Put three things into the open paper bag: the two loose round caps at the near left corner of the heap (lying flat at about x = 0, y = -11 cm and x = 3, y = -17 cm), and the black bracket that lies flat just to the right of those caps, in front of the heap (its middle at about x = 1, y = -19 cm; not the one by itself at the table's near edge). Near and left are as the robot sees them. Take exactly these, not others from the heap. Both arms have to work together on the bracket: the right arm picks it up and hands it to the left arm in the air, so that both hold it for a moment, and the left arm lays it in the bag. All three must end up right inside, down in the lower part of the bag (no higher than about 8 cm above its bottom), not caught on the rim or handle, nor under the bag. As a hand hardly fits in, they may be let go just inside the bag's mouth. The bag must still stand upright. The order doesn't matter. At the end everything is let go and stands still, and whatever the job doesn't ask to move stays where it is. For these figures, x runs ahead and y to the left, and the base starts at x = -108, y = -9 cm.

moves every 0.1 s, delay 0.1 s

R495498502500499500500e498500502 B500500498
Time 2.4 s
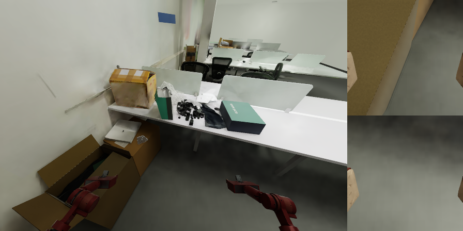C538 R606704329501582558600500498074e608642215 L398702333499579561600500501074e393641217 E500538

R481493505499496502500e494501508 L501498502
R461485509498491504500e489501516 L501498502
R444475513497487504500e484500524
R431465513497484504500e480499530
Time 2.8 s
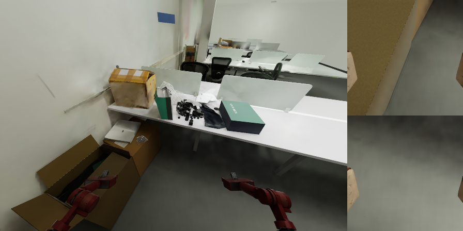C538 R594699332494583555600502508074e604642220 L398702333499579561600500501074e393641216 E500538

R422456510497480505500e476497534
R418449504497476504500e473494537
R417441499499473503500e472491539
R421439489500472501500e472488538
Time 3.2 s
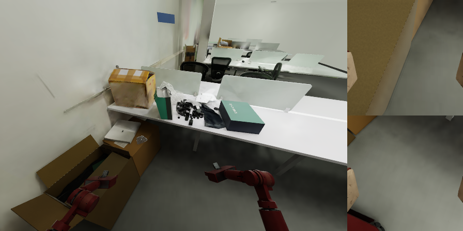C538 R560679334472585546591508540074e594640235 L398702333499579561600500501074e393641216 E500538

R429438482501471499500e472486536
R439441477501471498500e473483534
R450447472501474497500e476483530
R462453472503477497500e479484525
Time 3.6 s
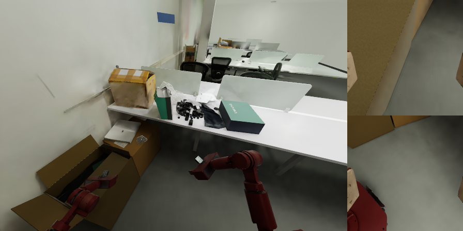C538 R531653326458585531566506575074e583634250 L398702333499579561600500501074e393641216 E500538

R473463475503480496500e483486519
R482475481502485497500e487489514
R490485489501492499500e493493508
R496494496e497497503
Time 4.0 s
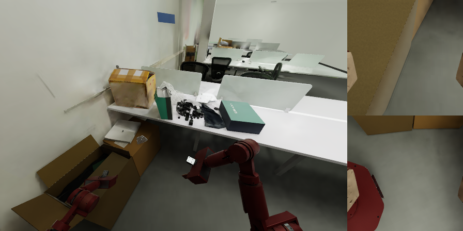C538 R520639317455587522545500590074e576629257 L398702333499579561600500501074e393641217 E500538

hold
hold
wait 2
L502495504e499500503
L507479517502501497500e497499514
